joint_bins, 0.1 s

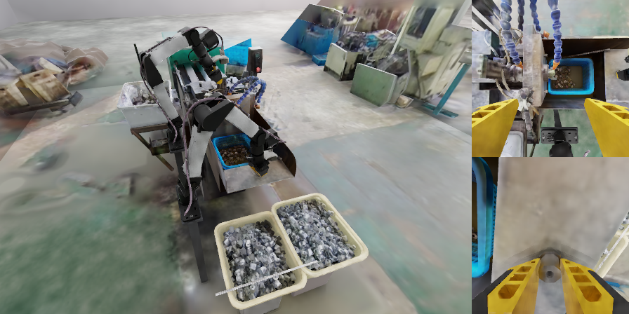R joints 13 111 64 -35 0 -5, 351 -148 742, 14 4 -99, 30 -95 1, 26. L joints 13 76 97 -84 7 12, 272 274 1058, 48 -1 -88, 0 -100 1, 94. Camera 0 -864 1490, 24 73 -64, 95 -31 0

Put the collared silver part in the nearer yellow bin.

128 127 128 127 128 128 0 128 128 128 128 128 128 255
